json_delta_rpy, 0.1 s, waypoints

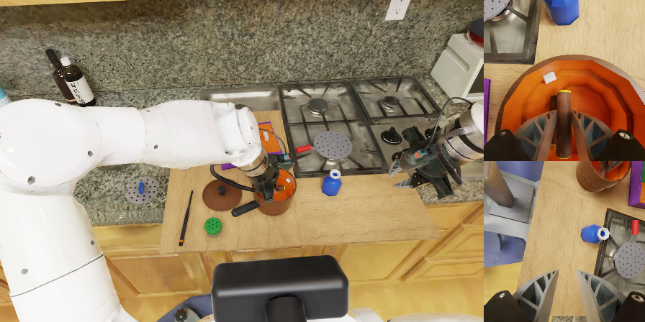R 345 -310 210, 24 24 -94, 93 21 29, 22. L 438 -60 68, 16 -37 -92, -99 -8 -14, 14. Camera -21 27 722, 65 -1 -76, -4 -100 -3

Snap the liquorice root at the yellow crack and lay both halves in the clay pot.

{"right": {"position": {"x": 0.0, "y": 1.1, "z": -0.3}, "rotation": {"roll": 0.0, "pitch": 0.0, "yaw": 0.1}, "grip": 0.25}, "left": {"position": {"x": -0.2, "y": 2.1, "z": -14.6}, "rotation": {"roll": 0.3, "pitch": 0.0, "yaw": 0.3}, "grip": 0.00}}
